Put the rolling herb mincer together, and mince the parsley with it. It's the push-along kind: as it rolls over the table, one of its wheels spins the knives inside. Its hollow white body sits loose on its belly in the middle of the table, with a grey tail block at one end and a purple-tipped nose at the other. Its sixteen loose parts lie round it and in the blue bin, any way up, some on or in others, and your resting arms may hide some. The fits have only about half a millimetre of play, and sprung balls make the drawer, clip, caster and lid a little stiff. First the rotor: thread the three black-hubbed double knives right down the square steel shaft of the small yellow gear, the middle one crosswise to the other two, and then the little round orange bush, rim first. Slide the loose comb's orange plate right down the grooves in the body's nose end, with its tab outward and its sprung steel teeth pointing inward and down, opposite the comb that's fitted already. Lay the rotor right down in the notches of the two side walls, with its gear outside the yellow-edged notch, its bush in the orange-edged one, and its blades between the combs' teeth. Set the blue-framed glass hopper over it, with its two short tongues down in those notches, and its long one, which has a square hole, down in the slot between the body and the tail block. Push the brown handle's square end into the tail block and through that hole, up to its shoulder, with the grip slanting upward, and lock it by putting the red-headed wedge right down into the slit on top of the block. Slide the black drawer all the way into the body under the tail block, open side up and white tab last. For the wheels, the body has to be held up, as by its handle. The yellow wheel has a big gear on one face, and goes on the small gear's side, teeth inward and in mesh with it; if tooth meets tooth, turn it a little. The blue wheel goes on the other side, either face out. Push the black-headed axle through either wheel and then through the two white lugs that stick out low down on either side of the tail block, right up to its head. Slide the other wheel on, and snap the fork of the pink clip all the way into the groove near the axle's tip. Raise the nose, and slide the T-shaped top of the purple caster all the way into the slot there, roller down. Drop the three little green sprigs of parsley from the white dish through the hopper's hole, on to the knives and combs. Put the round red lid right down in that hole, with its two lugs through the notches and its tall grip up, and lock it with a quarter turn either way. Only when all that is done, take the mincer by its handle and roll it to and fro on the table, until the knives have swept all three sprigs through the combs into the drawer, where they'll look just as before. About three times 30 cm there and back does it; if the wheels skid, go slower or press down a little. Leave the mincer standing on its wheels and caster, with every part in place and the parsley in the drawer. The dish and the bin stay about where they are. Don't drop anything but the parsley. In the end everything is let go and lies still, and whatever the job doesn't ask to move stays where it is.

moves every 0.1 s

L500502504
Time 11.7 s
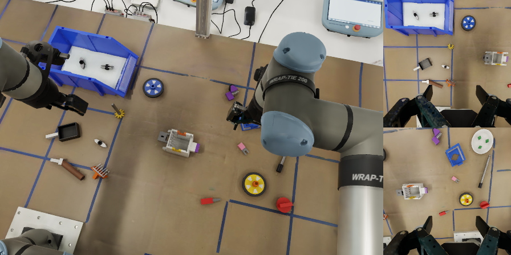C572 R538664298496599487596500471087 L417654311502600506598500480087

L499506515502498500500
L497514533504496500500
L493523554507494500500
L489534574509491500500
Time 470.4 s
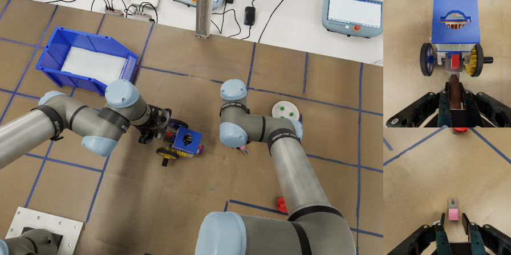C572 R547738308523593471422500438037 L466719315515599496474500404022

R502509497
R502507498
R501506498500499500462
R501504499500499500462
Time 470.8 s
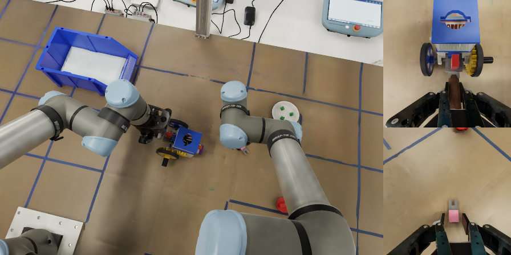C572 R547740308523593471422500438037 L466719315515599496474500404022

R500503499500499500462
R500502499
R500502499499500500477
R500502499499500500480
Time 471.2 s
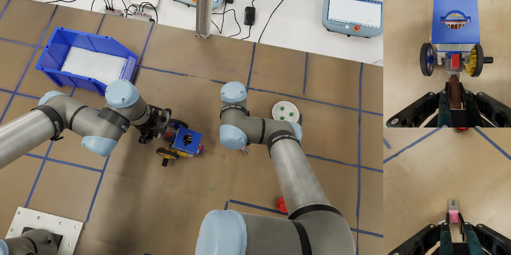C572 R548740307523593471422500437020 L466719315515599496474500404022

R500502499499500500480
R500502499499500500480
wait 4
R500498500
R500496500
R500490500
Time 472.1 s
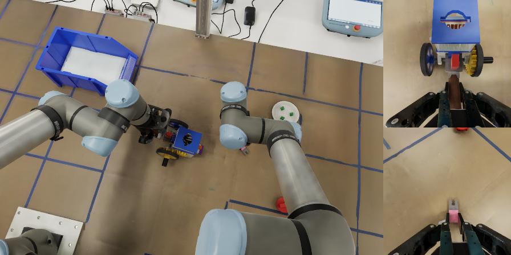C572 R548740307524593470422500437019 L466719315515599496474500404022

R500484501
R500478502
R500477502
R500475502
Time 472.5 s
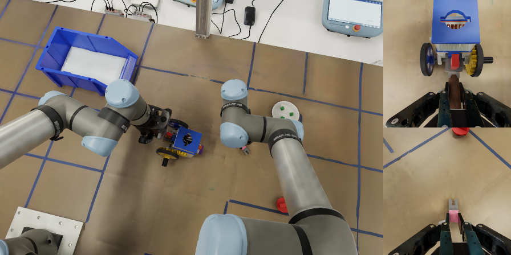C572 R548736307523592470422499437019 L466719315515599496474500404022

R500475502
R500474502
R500475502
R500481501
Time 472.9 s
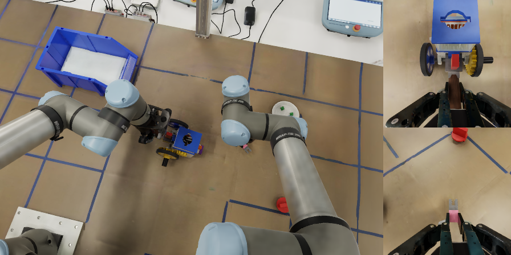C572 R548731307524592470422499437019 L466719315515599496474500404022

R500486501
R500491501
R500495502
R500496502
